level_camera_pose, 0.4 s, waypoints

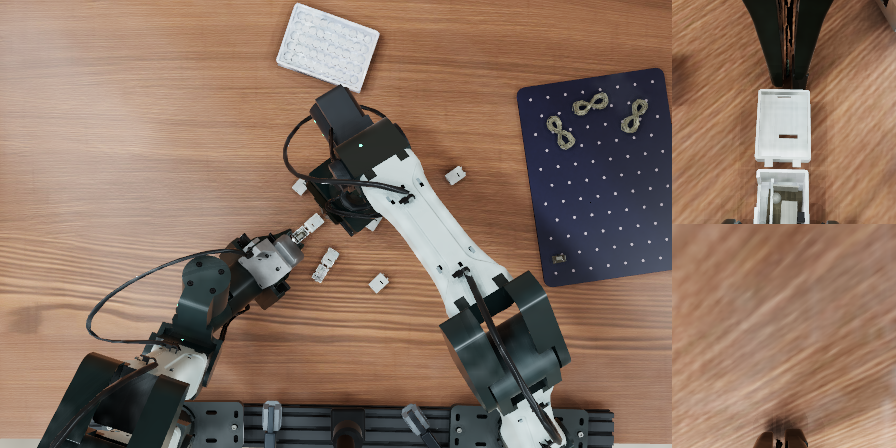R -17 879 19, -31 90 -29, 64 -2 -76, 5. L -75 879 -27, 63 56 54, 64 1 -76, 15. Camera 894, -1 100 0, 100 1 0
R496720255469590471564498424005 L481720243563556554564501424015

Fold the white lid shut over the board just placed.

R494718254467591473564501423004 L482720244564555554565500424000
